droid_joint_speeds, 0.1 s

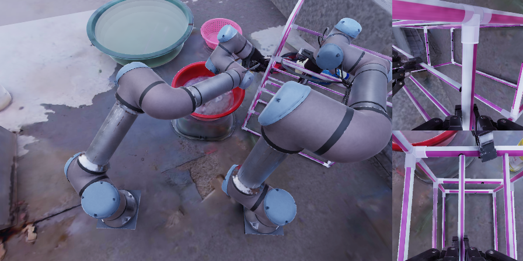R joints 56 -81 94 -100 -83 85, 534 -470 383, 0 13 -99, 88 -46 -6, 8. L joints 45 -38 56 -148 -126 -40, 636 -358 371, -4 -79 -61, 29 58 -76, 16. Camera -123 -11 1128, 48 0 -88, 3 -100 2

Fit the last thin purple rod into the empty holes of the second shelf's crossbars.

[0.00, 0.00, 0.00, 0.00, 0.00, 0.00, 1.00, 0.00, 0.00, 0.00, 0.00, 0.00, 0.00, 1.00]
